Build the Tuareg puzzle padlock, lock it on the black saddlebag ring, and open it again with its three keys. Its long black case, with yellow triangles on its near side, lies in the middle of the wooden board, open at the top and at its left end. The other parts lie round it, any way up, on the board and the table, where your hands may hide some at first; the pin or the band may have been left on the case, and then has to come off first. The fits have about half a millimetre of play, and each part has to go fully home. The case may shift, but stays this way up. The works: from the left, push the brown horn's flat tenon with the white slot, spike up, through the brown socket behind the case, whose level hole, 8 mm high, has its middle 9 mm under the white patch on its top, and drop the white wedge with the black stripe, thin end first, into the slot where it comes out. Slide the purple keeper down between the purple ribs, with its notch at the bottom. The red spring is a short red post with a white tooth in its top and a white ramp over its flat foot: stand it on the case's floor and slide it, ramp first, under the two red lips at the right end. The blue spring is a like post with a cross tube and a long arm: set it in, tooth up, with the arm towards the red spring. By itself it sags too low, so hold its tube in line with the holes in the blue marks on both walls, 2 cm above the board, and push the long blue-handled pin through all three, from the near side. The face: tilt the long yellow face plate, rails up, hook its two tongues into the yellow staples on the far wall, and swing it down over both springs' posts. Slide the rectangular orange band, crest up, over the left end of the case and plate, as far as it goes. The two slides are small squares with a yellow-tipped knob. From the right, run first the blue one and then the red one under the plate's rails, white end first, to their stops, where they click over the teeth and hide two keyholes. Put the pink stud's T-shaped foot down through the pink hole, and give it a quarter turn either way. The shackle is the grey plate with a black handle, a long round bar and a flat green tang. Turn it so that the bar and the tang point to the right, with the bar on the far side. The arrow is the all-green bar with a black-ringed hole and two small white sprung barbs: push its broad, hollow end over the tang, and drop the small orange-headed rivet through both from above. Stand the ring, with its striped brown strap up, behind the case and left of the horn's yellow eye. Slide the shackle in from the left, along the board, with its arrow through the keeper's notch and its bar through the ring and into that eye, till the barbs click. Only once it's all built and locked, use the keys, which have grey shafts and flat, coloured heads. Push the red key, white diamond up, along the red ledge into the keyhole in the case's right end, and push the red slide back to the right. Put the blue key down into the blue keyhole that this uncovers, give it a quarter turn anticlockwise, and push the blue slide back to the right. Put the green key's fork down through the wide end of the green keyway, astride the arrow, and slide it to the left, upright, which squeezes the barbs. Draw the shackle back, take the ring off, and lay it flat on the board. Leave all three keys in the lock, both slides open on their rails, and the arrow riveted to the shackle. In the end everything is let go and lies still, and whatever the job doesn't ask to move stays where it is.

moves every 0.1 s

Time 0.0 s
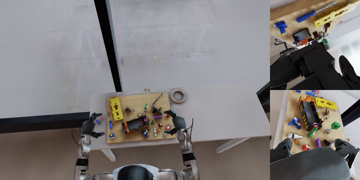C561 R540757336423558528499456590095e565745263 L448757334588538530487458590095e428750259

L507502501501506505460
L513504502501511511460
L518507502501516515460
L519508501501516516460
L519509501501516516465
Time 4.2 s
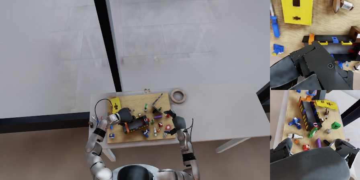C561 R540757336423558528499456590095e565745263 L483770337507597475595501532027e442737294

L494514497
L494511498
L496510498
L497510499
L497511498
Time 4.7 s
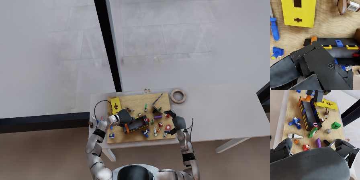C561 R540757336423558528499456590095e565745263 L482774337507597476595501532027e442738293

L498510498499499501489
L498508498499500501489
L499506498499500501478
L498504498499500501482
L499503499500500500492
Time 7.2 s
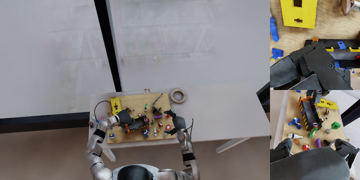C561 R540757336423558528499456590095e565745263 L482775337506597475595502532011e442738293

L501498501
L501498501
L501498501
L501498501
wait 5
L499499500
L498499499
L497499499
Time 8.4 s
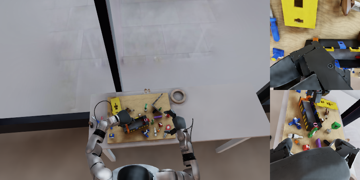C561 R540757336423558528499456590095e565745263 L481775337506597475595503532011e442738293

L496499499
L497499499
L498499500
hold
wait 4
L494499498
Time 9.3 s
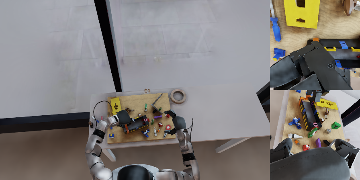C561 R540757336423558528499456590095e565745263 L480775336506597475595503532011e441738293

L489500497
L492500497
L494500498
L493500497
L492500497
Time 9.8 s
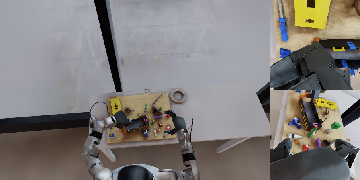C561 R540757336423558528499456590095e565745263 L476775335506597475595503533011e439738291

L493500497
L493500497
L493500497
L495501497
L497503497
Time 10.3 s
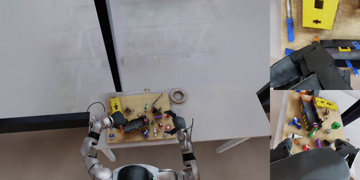C561 R540757336423558528499456590095e565745263 L473774335507597476594502533011e436737290

L499503497
L500503498
L500503498
L500503498
L500503498
L500502499
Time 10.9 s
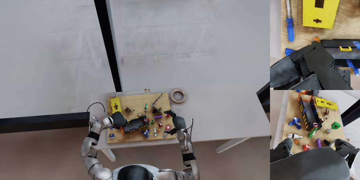C561 R540757336423558528499456590095e565745263 L473775334507597475595502533010e436737289

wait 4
L499492499
L499482499
L497481490500503499493
L494486484502504498493
L493492481502505498493
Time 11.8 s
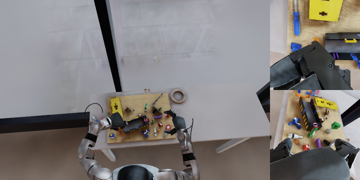C561 R540757336423558528499456590095e565745263 L471771330505596474595503530010e433737287

L496494485502504498493
L498499492502503498493
L499504496
L499507499
L497508500
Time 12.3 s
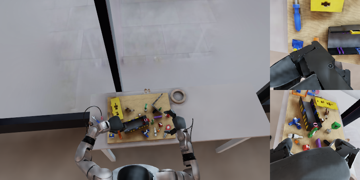C561 R540757336423558528499456590095e565745263 L470772326506597475596500527010e430737284

L497508500
L498506500
L499506500
L499508500
L498506500
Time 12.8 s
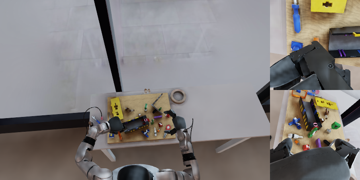C561 R540757336423558528499456590095e565745263 L470774326507597476596500527010e430738284

L498504500
L499502500
hold
hold
hold
L499501500500500500518
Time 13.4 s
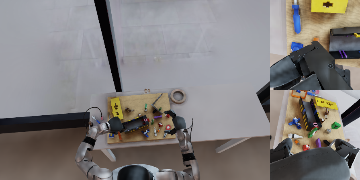C561 R540757336423558528499456590095e565745263 L469775326506597476596500527011e430739283

L499500500500500500518
L499500500500500500514
L500500500500500500509
L500500500500500500507
L500500500500500500506
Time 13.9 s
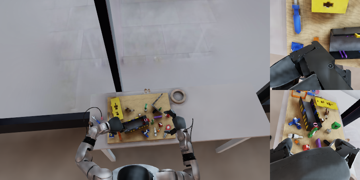C561 R540757336423558528499456590095e565745263 L469775326506597476596500527018e430738284

L500500500500500500505
L500500500500500500505
L500500500500500500505
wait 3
L500492501
L499484502
L501476503
L502473504
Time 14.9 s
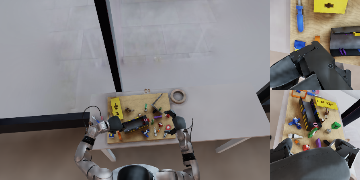C561 R540757336423558528499456590095e565745263 L469771326505597475596502526019e430737284

L502481502
L502489501
L501494501
L501496502
L501496502
L501496502
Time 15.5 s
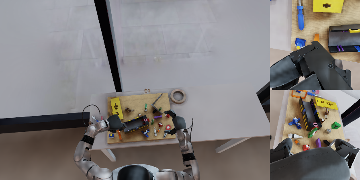C561 R540757336423558528499456590095e565745263 L469768327506597475596501526019e429736284

L501497501
L500498501
hold
hold
hold
hold
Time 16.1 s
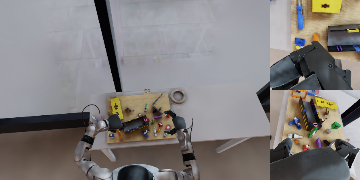C561 R540757336423558528499456590095e565745263 L469767327506597475596500526019e429736284

L496498501499494495539
L492496502498488490539
L490495502498484486531
L490493502499484484521
L490493502499484484514
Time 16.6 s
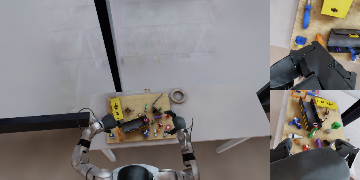C561 R540757336423558528499456590095e565745263 L465766328526594476589487545049e426737279

L490493503499484484510
L491493503498484484507
L490493503498484485506
L490493502498484485506
L489493502498484485505
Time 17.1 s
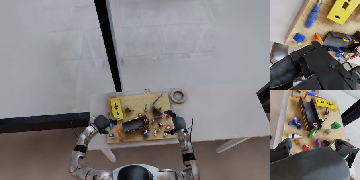C561 R540757336423558528499456590095e565745263 L460763329552584483570470566053e424738272

L489493502499483484505
L489493502499483485505
L489493502499483485505
L488493503498484485505
L488493503498484485505
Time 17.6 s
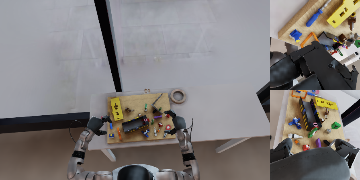C561 R540757336423558528499456590095e565745263 L455761330572569497542459581053e422740266

L488494502498483485500
L489494501498483485500
L489494502498483485500
L493496502499489490500
L493497501499490492500
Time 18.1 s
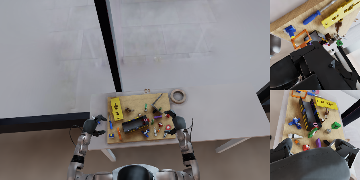C561 R540757336423558528499456590095e565745263 L451758331583554514514456589053e422742261

L493498500499491492500
L493499499498490491500
L493499500498490491500
L493499499498490491500
L493498499498489491500
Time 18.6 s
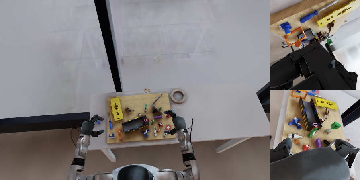C561 R540757336423558528499456590095e565745263 L448756332587542526494457590053e423743258

L495499499499492494500
L498501499499496497500
L500503498
L500503498
L500503497
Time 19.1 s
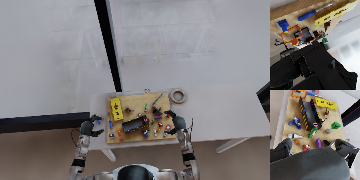C561 R540757336423558528499456590095e565745263 L447755332587538530487458590054e423744257

L501504497
L501503498
hold
hold
hold
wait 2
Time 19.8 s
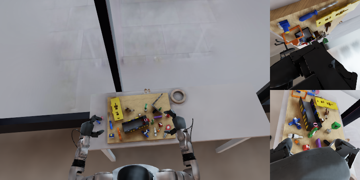C561 R540757336423558528499456590095e565745263 L447756332587538530487458590054e423744257

L506502505504503508470
L511503510508505514470
L515504514510507519479
L516505515510507520491
L516505515510506520500
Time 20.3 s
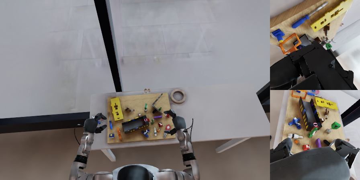C561 R540757336423558528499456590095e565745263 L452757337579553529505447585029e424745262

L516505514511506520500
L516505514511506521500
L516505515511507521500
L516505515510507521500
L516505515510507520500
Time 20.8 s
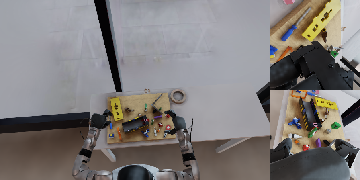C561 R540757336423558528499456590095e565745263 L459759343563570532531439573029e427745270

L516505515510506520500
L515505515510506520500
L515504515511506521500
L515504516511506521500
L515504516511506521500
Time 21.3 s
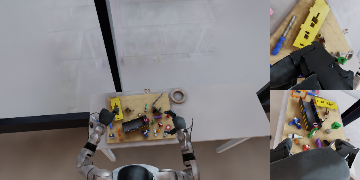C561 R540757336423558528499456590095e565745263 L467761349544581538556442559029e431744278

L515504516511506520500
L514504516511506520500
L515504516511506521500
L514503517511506521500
L514502517511506521500
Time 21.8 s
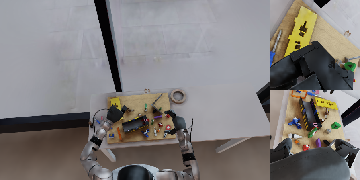C561 R540757336423558528499456590095e565745263 L474763356523585548577454544029e436742286

L514502517511506521500
L514503517511506521500
L513502516511505519500
L510501514509504516500
L508500512508503514500
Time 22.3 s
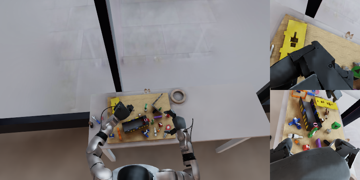C561 R540757336423558528499456590095e565745263 L480765362505581558591472531029e443740292

L505498509506502509500
L504497508505502507500
L505496508505502507500
L507495509505502508500
L506496509506502508500
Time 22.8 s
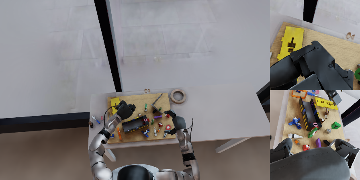C561 R540757336423558528499456590095e565745263 L482766364498578563595481526029e447739295

L506496509506502508500
L504496507505502506500
L502495506503501503500
L501494504
L502493504
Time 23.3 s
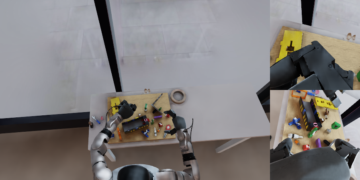C561 R540757336423558528499456590095e565745263 L483767366495576565596486524029e449738296

L502493503
L502493503
L501496502
L501497501
hold
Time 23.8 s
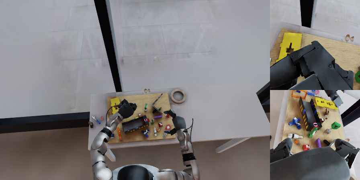C561 R540757336423558528499456590095e565745263 L483765366495575566596486524029e449738296

hold
hold
L501511493
L501521487
L501525485
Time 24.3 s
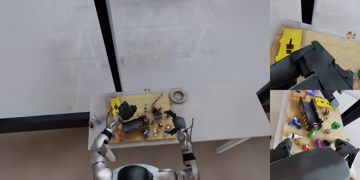C561 R540757336423558528499456590095e565745263 L483770364495575566596486524029e449740295

L502516489
L502514496
L502515500
L498518502
L496515502
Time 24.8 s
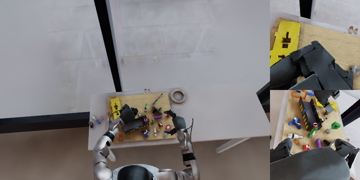C561 R540757336423558528499456590095e565745263 L485775363496575566596485523029e452743294

L496512502
L497510502
L498509502
L498509502
L498507502500500501487
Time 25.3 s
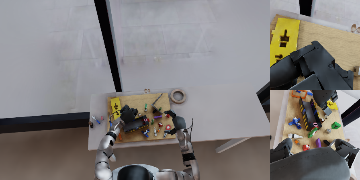C561 R540757336423558528499456590095e565745263 L485779363496575567596485523027e457743295

L497506502500499501487
L497504501500499501476
L498502500500500501481
L499501499500500501492
L500501499500500501492
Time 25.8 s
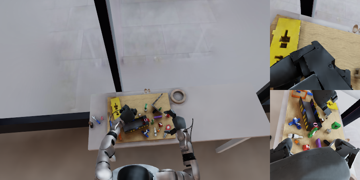C561 R540757336423558528499456590095e565745263 L484780364495574567596485524011e459743295

L500502499500501501492
L499503499
L499502499
hold
hold
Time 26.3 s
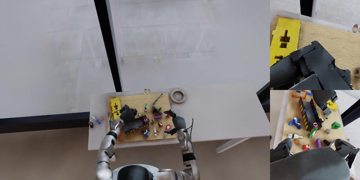C561 R540757336423558528499456590095e565745263 L484780364495574567596486523011e459743295

hold
hold
L500488499
L500476499
L505479498
L510490497
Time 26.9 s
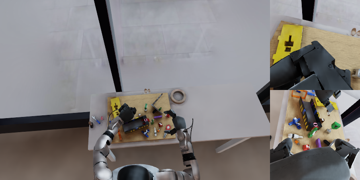C561 R540757336423558528499456590095e565745263 L483774364493574567596487523011e452742295

L504497499
L501498500
hold
hold
hold
L501499497493496498492
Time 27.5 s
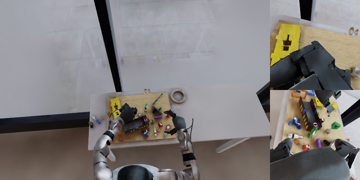C561 R540757336423558528499456590095e565745263 L484774364493575566596487524011e452742295

L503498493486493497492
L506498489481492495492
L508498488481492495492
L508497488481492495492
L508495489481492495492
